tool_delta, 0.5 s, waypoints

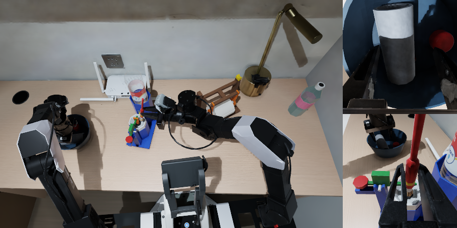R -127 630 344, -97 13 19, 19 0 98, 13. L -473 789 325, -27 96 6, -6 -8 99, 55. Camera 851, -4 88 46, 100 5 0

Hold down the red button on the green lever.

R488500503500499501487 L507502473500499500501
